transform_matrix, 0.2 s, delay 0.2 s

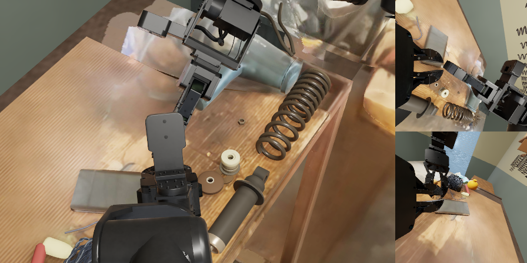R 464 86 83, 1 80 -60, 47 -53 -71, 14. L 442 107 67, 49 -58 -65, -76 -65 0, 22. Camera 83 561 885, 35 -53 -78, -84 -55 0
right matrix: 0.885 0.465 0.006 0.464 0.273 -0.532 0.802 0.086 0.376 -0.708 -0.598 0.083; gripper: 0.014
left matrix: 0.423 -0.759 0.495 0.442 -0.488 -0.651 -0.582 0.107 0.764 0.005 -0.646 0.067; gripper: 0.022

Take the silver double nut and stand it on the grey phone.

right matrix: 0.885 0.465 0.005 0.463 0.274 -0.530 0.803 0.087 0.376 -0.709 -0.596 0.084; gripper: 0.004
left matrix: 0.422 -0.760 0.494 0.438 -0.488 -0.650 -0.583 0.112 0.764 0.005 -0.645 0.070; gripper: 0.028
